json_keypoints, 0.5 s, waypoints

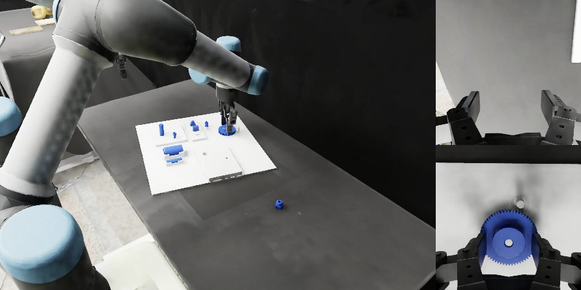R 644 95 38, 0 0 -100, -31 -95 0, 45. L 430 446 169, 1 0 -100, -31 -95 0, 60. Camera 19 -702 660, 49 66 -57, 81 -59 0
{"right": {"points": [644.3, 94.0, 158.4, 654.4, 125.4, 38.5, 634.3, 63.7, 38.2]}, "left": {"points": [428.6, 446.9, 289.1, 417.1, 408.6, 169.1, 442.2, 484.4, 169.1]}}

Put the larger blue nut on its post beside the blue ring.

{"right": {"points": [639.4, 77.5, 197.4, 647.3, 101.0, 77.3, 631.9, 53.5, 77.4]}, "left": {"points": [428.4, 447.0, 289.0, 417.0, 408.7, 169.1, 442.1, 484.4, 169.0]}}
